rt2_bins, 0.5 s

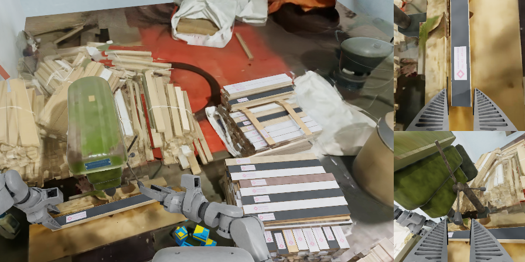R 511 159 463, 53 79 -31, 54 -59 -60, 48. L 485 526 287, 19 -11 -98, -94 -31 -14, 54. Camera -95 23 1355, 71 -3 -70, -1 -100 3

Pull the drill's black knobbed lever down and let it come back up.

0 136 141 123 128 128 127 172 120 129 149 129 128 129 124
